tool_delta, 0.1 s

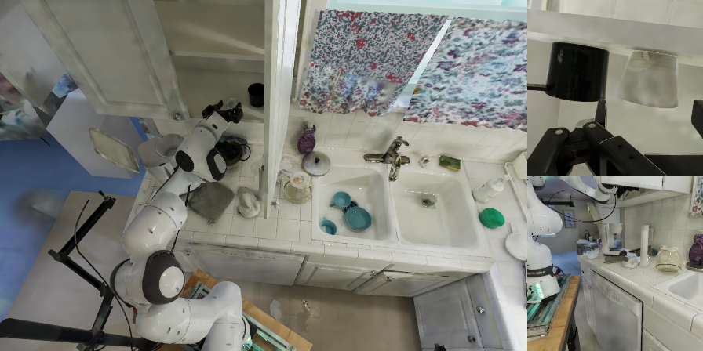R -125 784 801, 34 20 92, -94 16 31, 74. Camera 1517, 0 85 52, 100 0 0

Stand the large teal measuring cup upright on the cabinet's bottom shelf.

R514486459501505499499
